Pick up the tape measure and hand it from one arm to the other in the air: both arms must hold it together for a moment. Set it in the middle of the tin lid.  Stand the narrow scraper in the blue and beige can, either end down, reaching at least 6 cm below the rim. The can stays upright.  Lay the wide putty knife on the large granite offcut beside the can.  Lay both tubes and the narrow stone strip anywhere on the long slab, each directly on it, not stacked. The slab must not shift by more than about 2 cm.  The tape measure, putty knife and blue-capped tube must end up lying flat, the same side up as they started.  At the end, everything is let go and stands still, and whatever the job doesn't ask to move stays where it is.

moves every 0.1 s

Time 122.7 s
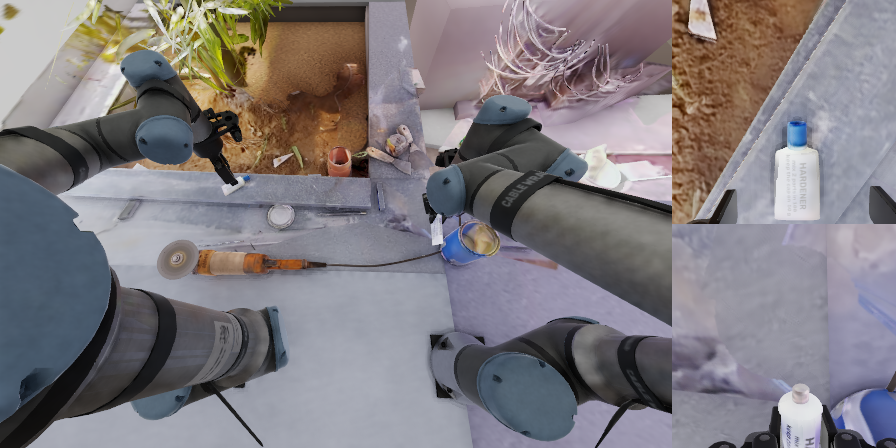C568 R571650313498596474599499489028 L417642350500600500551500414087

hold
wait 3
R498500502
R490499509501503500490
R478497519501507500490
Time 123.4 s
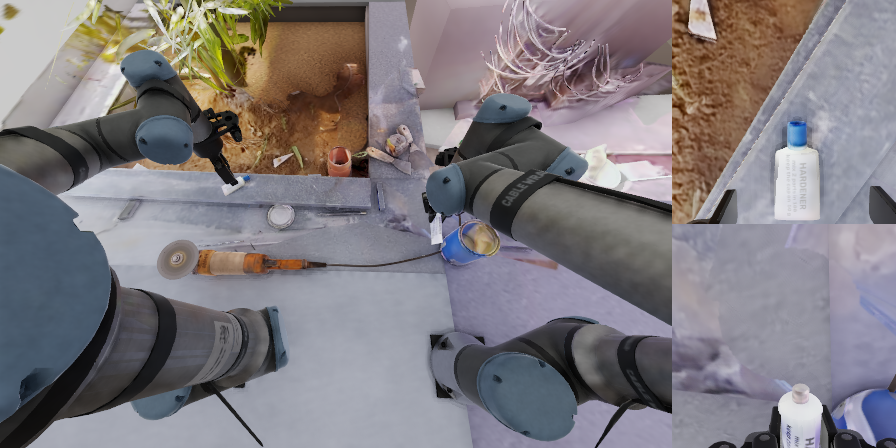C568 R570649314497597474599500488028 L417642350500600500551500414087

R463496530502512499490
R446495541502517499490
R431494549503521499490
R416493555502525500490
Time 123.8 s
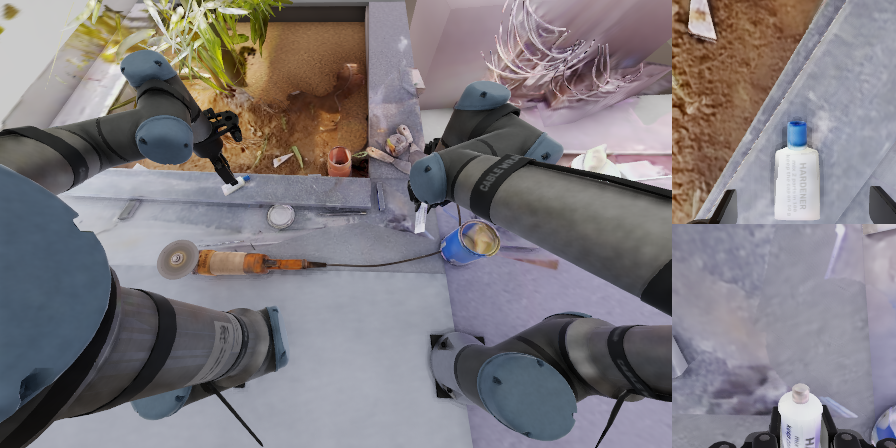C568 R559648323495597477597499476028 L417642350500600500551500414087

R404493557502528500490
R395494556501529500490
R389495552500530501490
R387496546500529501490
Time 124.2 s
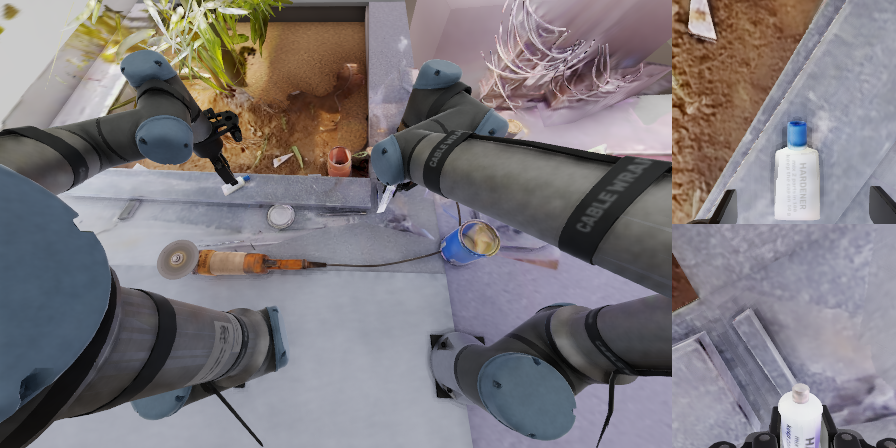C568 R535646336490597480588500453028 L417642350500600500551500414087

R389497539499528502490
R395499532498526502490
R406500524498523502490
R421501518497519501490
